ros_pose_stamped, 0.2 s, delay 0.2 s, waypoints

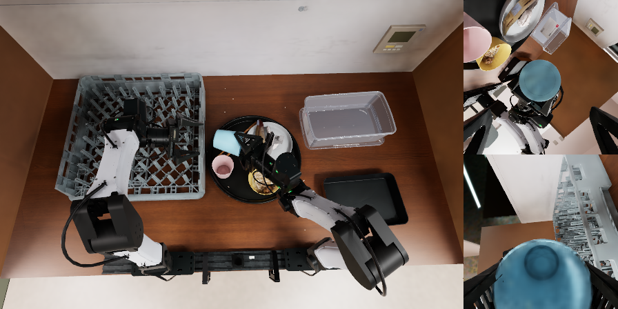R 347 -2 211, 70 71 -7, -11 1 -99, 74. L 348 120 241, 11 -93 -36, 69 -19 70, 93. Camera 34 29 919, 36 -1 -93, -3 -100 0
right_pose: {position: {x: 0.3472, y: -0.0020, z: 0.2109}, orientation: {x: -0.663, y: 0.309, z: -0.232, w: 0.641}}
right_gripper: {position: 0.0741}
left_pose: {position: {x: 0.3484, y: 0.1196, z: 0.2413}, orientation: {x: 0.751, y: 0.338, z: -0.171, w: 0.541}}
left_gripper: {position: 0.0928}

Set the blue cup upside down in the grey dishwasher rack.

right_pose: {position: {x: 0.3465, y: -0.0018, z: 0.2116}, orientation: {x: -0.659, y: 0.308, z: -0.230, w: 0.646}}
right_gripper: {position: 0.0334}
left_pose: {position: {x: 0.3497, y: 0.1112, z: 0.2362}, orientation: {x: 0.748, y: 0.340, z: -0.173, w: 0.543}}
